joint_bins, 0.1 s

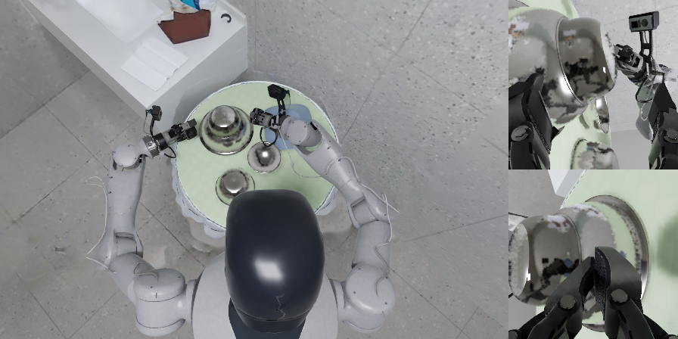R joints -21 -68 30 -73 16 22 30, 616 33 81, 55 70 -46, 21 -64 -74, 0. L joints 52 -50 -71 -68 -34 -12 -59, 561 234 109, 52 -85 -6, -21 -19 96, 82. Camera 43 14 1142, 32 1 -95, 0 -100 -1

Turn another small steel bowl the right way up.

126 127 129 129 130 129 126 0 126 126 128 131 126 128 126 171
